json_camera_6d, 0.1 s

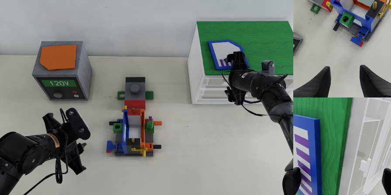R 276 -73 789, -9 -21 97, 10 97 22, 99. L -187 114 639, 20 6 98, 56 81 -16, 36. Camera 865, 0 -51 -86
{"right": {"position": [0.276, -0.073, 0.789], "rotation": [0.991, -0.113, 0.066, 0.096, 0.971, 0.219], "gripper": 0.099}, "left": {"position": [-0.187, 0.114, 0.639], "rotation": [0.805, -0.581, -0.124, 0.561, 0.812, -0.164], "gripper": 0.036}}

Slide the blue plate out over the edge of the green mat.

{"right": {"position": [0.270, -0.055, 0.784], "rotation": [0.991, -0.112, 0.069, 0.098, 0.978, 0.185], "gripper": 0.099}, "left": {"position": [-0.187, 0.114, 0.639], "rotation": [0.804, -0.581, -0.124, 0.561, 0.812, -0.164], "gripper": 0.036}}
